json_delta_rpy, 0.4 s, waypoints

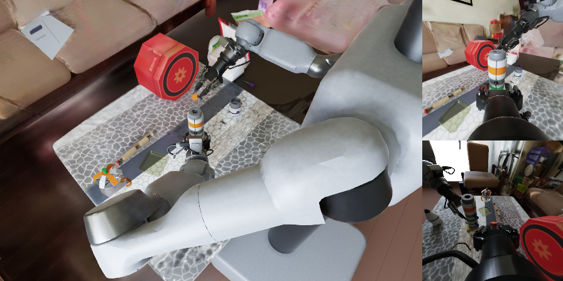R 543 -119 220, 27 70 -66, 96 -25 12, 27. L 459 -14 155, 58 -67 -46, -75 -66 0, 56. Camera 28 449 992, 36 -46 -82, -79 -62 0

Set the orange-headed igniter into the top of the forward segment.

{"right": {"position": {"x": -44.3, "y": 51.4, "z": 88.7}, "rotation": {"roll": 21.8, "pitch": -3.4, "yaw": 3.2}, "grip": 0.00}, "left": {"position": {"x": -0.2, "y": -0.4, "z": 0.0}, "rotation": {"roll": -0.1, "pitch": 0.0, "yaw": 0.0}, "grip": 0.17}}
